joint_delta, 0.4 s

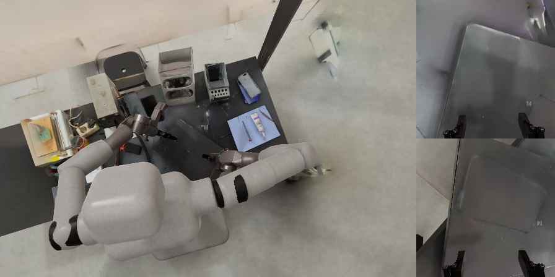R joints 27 71 -100 -110 -46 14 18, 172 -225 77, 23 28 -93, 62 69 37, 70. L joints -47 12 87 -62 -94 52 14, 342 -49 79, -12 -39 -91, -52 -76 39, 70. Camera 1 -172 1449, 20 -5 -98, -25 -97 0

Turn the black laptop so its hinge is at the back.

R446504502475552594462500 L423453605588576498327500
